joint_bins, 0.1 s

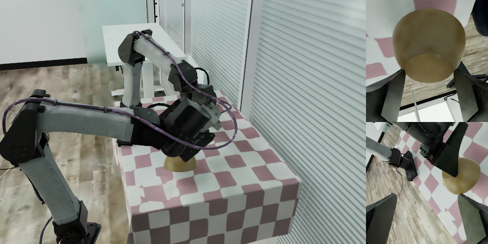R joints 16 78 64 -25 -63 9, 253 -76 265, 9 95 -29, 68 -27 -68, 87. L joints -36 100 79 -55 11 -59, 250 48 124, 8 -29 -95, 35 -89 30, 68. Camera 336 -804 725, -8 86 -50, 100 9 0

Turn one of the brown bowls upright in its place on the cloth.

130 131 123 147 129 138 255 137 126 125 133 138 138 83
